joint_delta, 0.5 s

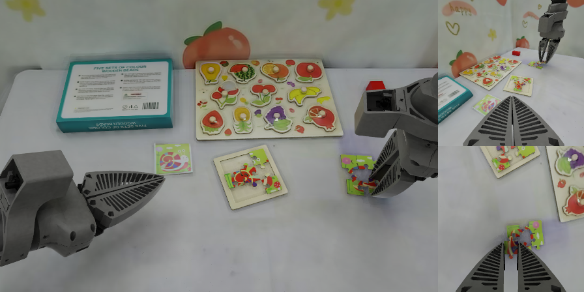R joints 19 -43 -128 -93 47 -48 44, 522 -253 39, 1 -1 -100, 97 -22 1, 26. L joints 95 34 -5 -117 -11 33 -56, 503 115 99, 47 -74 -48, -84 -54 0, 0. Camera 256 45 584, 54 -5 -84, -4 -100 3

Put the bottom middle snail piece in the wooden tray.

R480671521526471507495498
